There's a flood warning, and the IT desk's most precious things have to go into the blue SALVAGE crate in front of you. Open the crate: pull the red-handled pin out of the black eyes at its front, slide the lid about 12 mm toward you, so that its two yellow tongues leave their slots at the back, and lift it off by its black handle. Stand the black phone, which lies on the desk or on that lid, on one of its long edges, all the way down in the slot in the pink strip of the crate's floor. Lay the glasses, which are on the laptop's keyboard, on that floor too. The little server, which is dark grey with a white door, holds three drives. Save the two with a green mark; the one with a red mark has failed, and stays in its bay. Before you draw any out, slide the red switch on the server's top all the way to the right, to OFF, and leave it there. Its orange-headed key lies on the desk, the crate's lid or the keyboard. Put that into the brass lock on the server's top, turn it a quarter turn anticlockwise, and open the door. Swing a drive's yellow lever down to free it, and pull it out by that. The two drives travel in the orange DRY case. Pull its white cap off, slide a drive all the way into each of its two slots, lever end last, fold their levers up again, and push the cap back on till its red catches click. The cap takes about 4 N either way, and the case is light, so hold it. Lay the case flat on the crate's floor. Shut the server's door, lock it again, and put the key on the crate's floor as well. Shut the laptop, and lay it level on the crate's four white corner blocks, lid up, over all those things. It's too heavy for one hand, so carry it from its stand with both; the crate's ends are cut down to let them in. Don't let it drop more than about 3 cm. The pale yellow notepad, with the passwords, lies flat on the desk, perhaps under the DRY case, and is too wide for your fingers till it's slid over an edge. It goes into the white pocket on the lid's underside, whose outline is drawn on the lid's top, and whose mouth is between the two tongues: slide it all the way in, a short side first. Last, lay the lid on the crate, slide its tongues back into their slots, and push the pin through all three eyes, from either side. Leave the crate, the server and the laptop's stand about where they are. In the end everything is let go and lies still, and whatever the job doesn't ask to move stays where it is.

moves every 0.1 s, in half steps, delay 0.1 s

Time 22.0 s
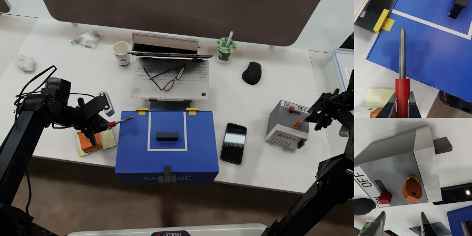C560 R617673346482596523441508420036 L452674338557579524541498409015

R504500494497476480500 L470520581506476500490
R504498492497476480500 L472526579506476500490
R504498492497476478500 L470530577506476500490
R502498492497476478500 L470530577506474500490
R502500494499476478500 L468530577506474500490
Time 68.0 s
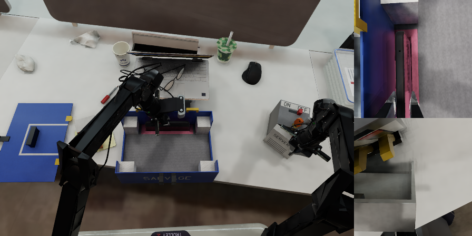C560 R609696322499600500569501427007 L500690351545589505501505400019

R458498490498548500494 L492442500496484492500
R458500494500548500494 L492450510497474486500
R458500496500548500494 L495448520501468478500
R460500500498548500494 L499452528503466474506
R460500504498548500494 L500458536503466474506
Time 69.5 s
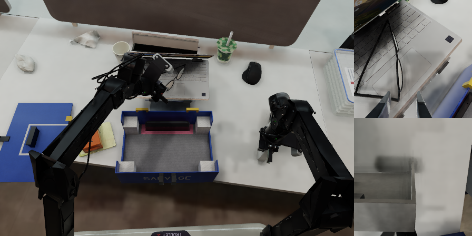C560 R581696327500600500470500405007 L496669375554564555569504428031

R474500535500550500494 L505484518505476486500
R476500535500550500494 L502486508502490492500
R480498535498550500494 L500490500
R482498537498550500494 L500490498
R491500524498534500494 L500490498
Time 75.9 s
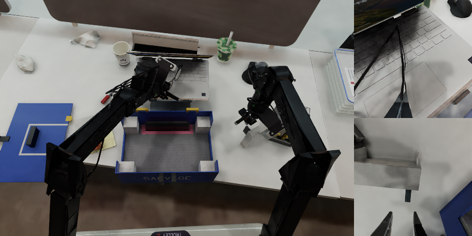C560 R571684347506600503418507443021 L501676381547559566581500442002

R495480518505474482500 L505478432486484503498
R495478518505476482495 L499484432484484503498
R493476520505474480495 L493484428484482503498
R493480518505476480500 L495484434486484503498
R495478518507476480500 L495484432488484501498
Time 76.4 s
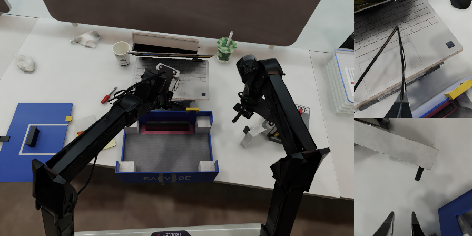C560 R567679352517598510434519427018 L501671365537568564588497452002

R495476520507474480500 L489488427488484503498
R495476520507476480500 L489488433490486504498
R495476518507476480500 L489490433490486502498
R495474518507474480500 L485496427488486501498
R497474518509476480500 L487496431490486504499
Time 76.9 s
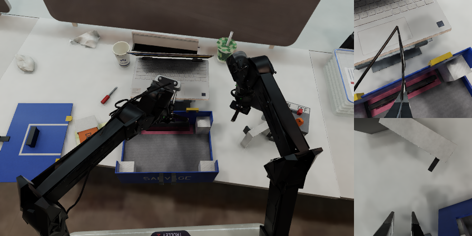C560 R565675355527595518452529417017 L500668349529574560592495461002

R495474518509474480495 L489502431490486504498
R495470520509474478495 L487512429488482503498
R495468520511476480500 L489514433488484503499
R495468520511476480500 L495524438490482504499
R493468520511474480500 L497536438488478503499
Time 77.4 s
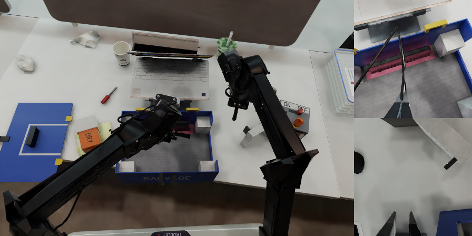C560 R562670358534590527473537411013 L499670332521580556596495472002

R495466518511476480500 L499538444488478503499
R493460522513472479500 L496546462492482504499
R491458524513468475500 L495558478496486504499
R487454525515464473500 L496564490500492502499
R487452525515464473500 L502562500
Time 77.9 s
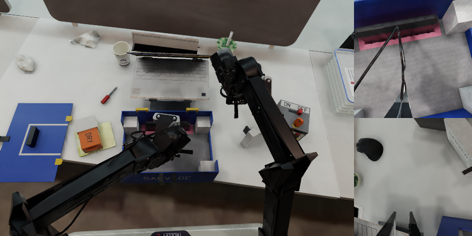C560 R559665362538583540500543410013 L499682322511585551599497484002

R489452528517464473500 L502560504
R487452527517466471500 L502560506
R485452529517466471495 L502536506
R485452529515464473495 L502512506
R485454531515464473500 L500498504
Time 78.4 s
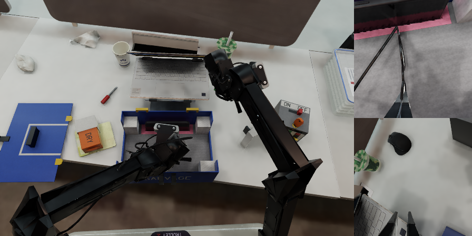C560 R555658367539572557534547418008 L499694322511585552599496484002

R483452531517464473500 L498500502
R478454533517464473500
R476454533517466473500
R476456535515466473500
R474458535515464473500
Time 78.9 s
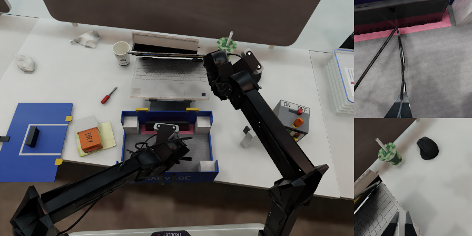C560 R550652373532561573564542436006 L499694322511584553599496485002

R472460537515464475500
R466462539515462477500
R464464540515462477494
R464466542513462477494
R462468546513462477500
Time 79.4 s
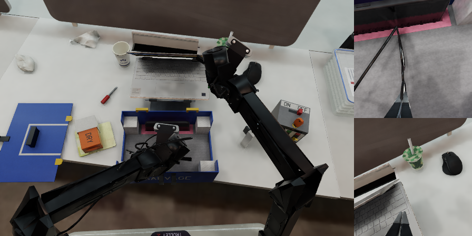C560 R543648381520551584587530461000 L499694322511584553599496485002

R460476548513462477500
R460476548513462479500
R458474550513462479500
R458476548513464481500
R464480542513468483500
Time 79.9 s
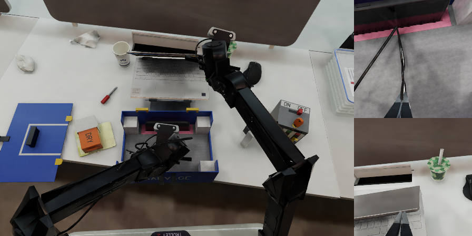C560 R533647390502546589598514490000 L499694322511584553599496485002

R470480537511474486500
R475476531510478490500
R479478525510482492500
R485482519508486494500
R487482517508490496500
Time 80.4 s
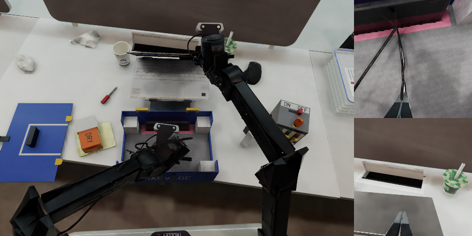C560 R527647397490545589599504509000 L499694322511584553599496485002

R487480517508490496500
R487482515508490496500
R489484516508490496500
R491484512508494498500
R496480508506496500500
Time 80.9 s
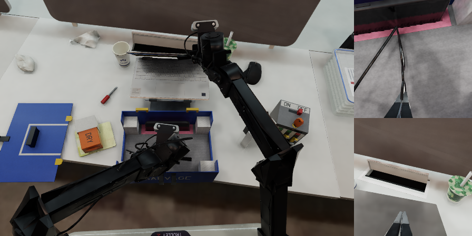C560 R525648400485544588599500517000 L499694322511584553599496485002

R498478506506498502500
R498480504506500502500
R500484504506500502500
R500484504506500502500
R500484504506500502500
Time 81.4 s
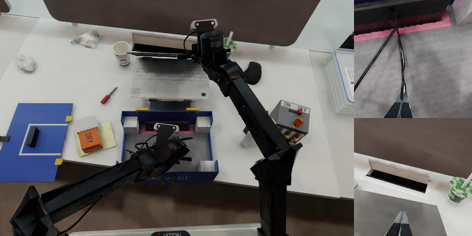C560 R524647400484544588598500518000 L499694322511584553599496485002

R500486504
R500490502
R500494500
hold
hold
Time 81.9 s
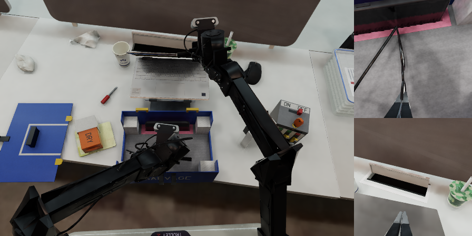C560 R524646401483542589598500518000 L499694322511584553599496485002

hold
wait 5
R500514500 L500500500500500500514
R500532500 L500500502500500500508
R499548486494500500500 L500500502500500500513
R497550472488500499500 L500500500498500500507
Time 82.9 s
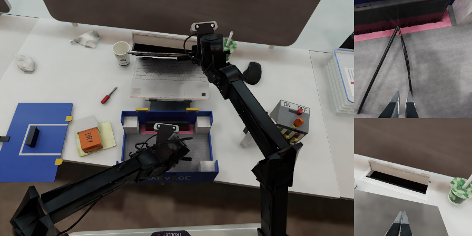C560 R524650400483542589598500518000 L499694322511584553599497485012

R498560456480502497500 L500500500498500500505
R498570450476502495500
R498578448472502495500
R498580450472500495500
R500580454470500495500 L498474496
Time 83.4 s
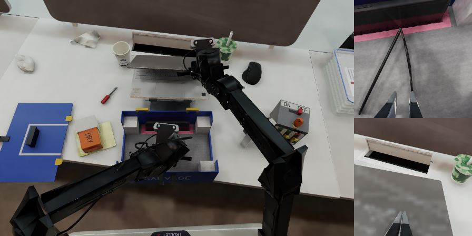C560 R525662391485554583598500518000 L499694322511584553599496485017

R500582458470500495500 L498446494
R502578462464500494500 L486436495500496500500
R506576464460500492500 L474440495500494500500
R505564474468500495500 L448474502498486504518
R503556480478500495500 L429502511498478504518
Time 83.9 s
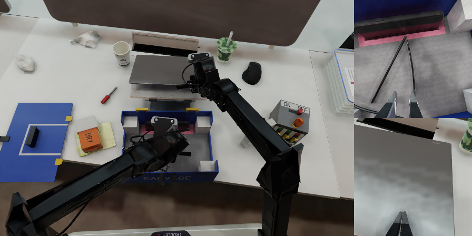C560 R525676383487571569598500518000 L497682322511584552599496487021

R501544488486500497500 L417520516498474506510
R502532494492500498500 L448512510500484504500
R500534494492500500500 L452508510502486502515
R500534496 L440514509500484502515
R500538496 L423518517500480502508
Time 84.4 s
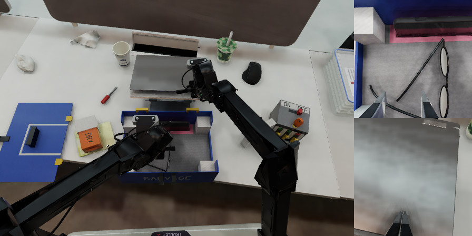C560 R525682382488575564598500519000 L482685324501586552600498501045

R500530496 L451510512502488502500
R500522496 L454510510502492500515
R500514498 L441514511502492500515
R500514498 L425516515500488502509
R500514498 L457510510
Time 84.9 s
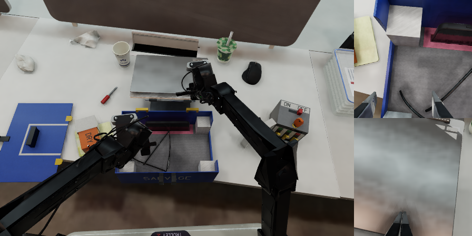C560 R525684381487576564598501519000 L467689327494586551599499514063

R500514498 L458510508500496500513
R500510498 L444516509502496500513
R500506496 L425518513502492500508
R500504498 L457510510
L459510510502496500509
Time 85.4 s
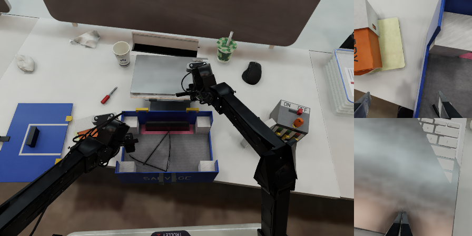C560 R525686381488577563598501518000 L453692329490586550598500521077

L447516512502492500508
L431518513502488502505
L456512510502494500500
L467508511502496500500
L470508509502496500500
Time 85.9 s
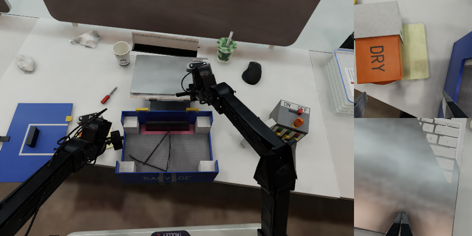C560 R525686381488577563598501518000 L441695331486585550596500528085

L468510509502494500500
L474510507
L480506505502498500500
L484504503
L486504503502498500500
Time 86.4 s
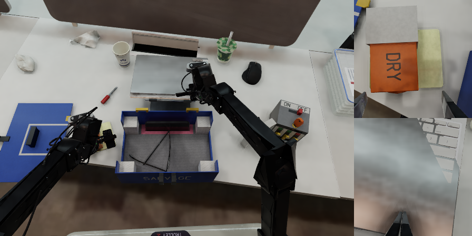C560 R525686381488577563598501518000 L434697332483585550595500532085

L488504505
L486504505502498500500
L488506503502498500500
L492506502
hold
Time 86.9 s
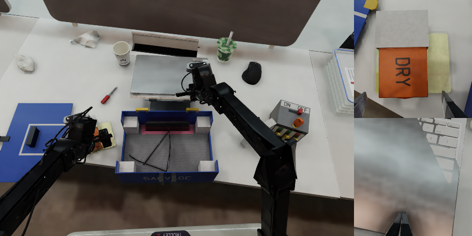C560 R525686381488577563598501518000 L431698333482585550594500534085

hold
hold
hold
hold
hold
hold
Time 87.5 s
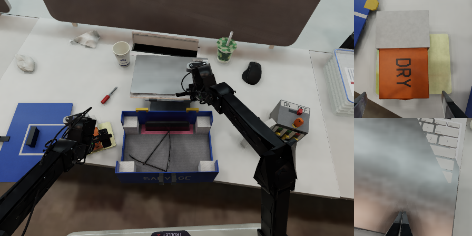C560 R525686381488577563598501518000 L430698333482584551594500534085

L495520512
L491534522
L489540526
L495522518
L497518514
L497520514
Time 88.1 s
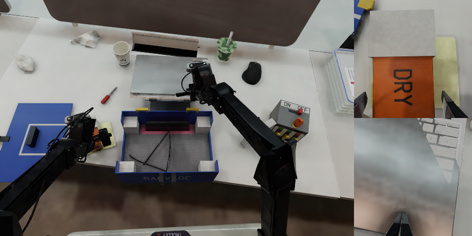C560 R525686381488577563598501518000 L429704337482584551594499534085

L495522512
L496518510
L496514510
L496514510
L498514510
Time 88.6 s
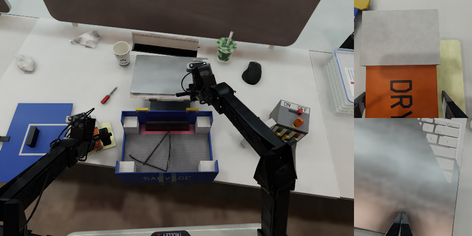C560 R525686381488577563598501518000 L428708339482584551594499534085

L498514508500498500500
L498510506
L498506502
hold
L500502500498500500460
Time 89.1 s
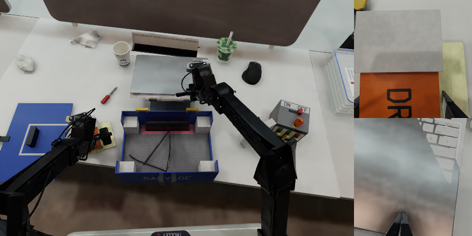C560 R525686381488577563598501518000 L427710340482584551594499534085

L500502500498500500460
L500502500500500500460
L500502500500498500460
L500502500500498500460
L500502500500500500460
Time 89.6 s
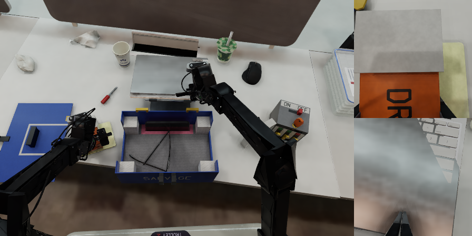C560 R525686381488577563598501518000 L427710341482584550594499534068

L500500500
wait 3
R507458482502500500514 L508456496504504502490
R514418465502498500506 L516412495510508502490
R526408451508494504511 L526402497518514505490
R530412453516490509507 L530418501524518507490
R534432454516488509506 L532438495522520509490
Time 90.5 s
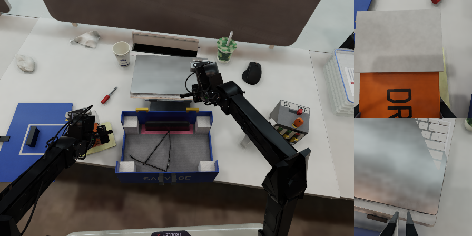C560 R529677373486578561598501520011 L431698339485581556596498528068

R521450475514492507500 L520456499518512505490
R519448475516492507513 L520454505520512507490
R526448465518490507513 L524450503520516509490
R534438454520486509508 L534440504524520509490
R521446475518490507500 L522454507520514507490
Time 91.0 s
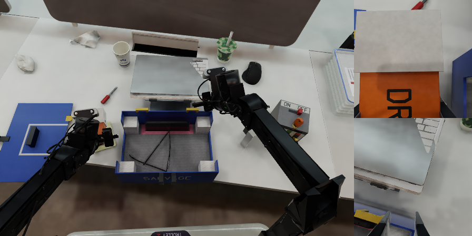C560 R536670362479575563596505527026 L438690337489574566599501515068

R519454473518490507517 L522458505518514507490
R526460459516486505517 L526454503520516509490
R534450448518484507509 L536444504524520509490
R521454471518490505500 L524454507520512507490
R520466467518488505519 L524458507518512507490
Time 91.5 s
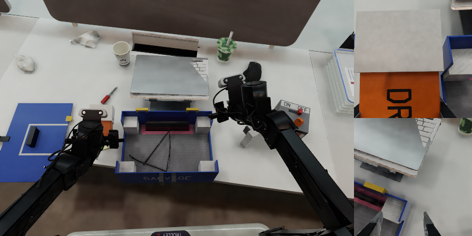C560 R544664351471570565593507535043 L444683337495566575600506501068

R528472455518486503519 L528458505520516509490
R537464444520484503511 L536450506524522509490
R522466467518486503500 L524458507520514507490
R520474463518486503514 L526460509520514505490
R528480453518484503513 L532460507520516507490
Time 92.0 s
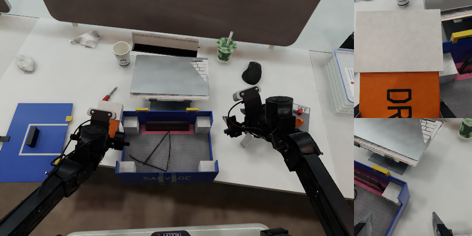C560 R551661340463564567590506544064 L451678337501559581599513489068

R537474442522482503507 L540454508524520509490
R522478463518486501500 L528458507520514505490
R520484461518486501500 L528460507520514505490
R528488451520484503500 L534462508522516505490
R537486440522482503500 L544458508524522507490
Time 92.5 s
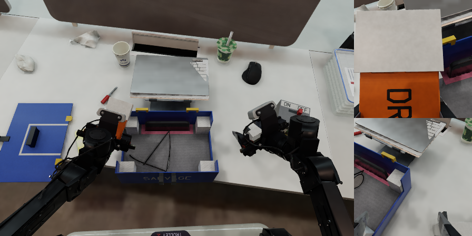C560 R558661328455558568585504552074 L458674337509551585595521478068

R520484461518484503500 L530462509520514503490
R505486484512488501500 L542462510524520505490
R496486500510494498500 L556462511528526509490
R498488502508496498500 L569460513534534512490
R500486504508498498500 L573458515536534510490
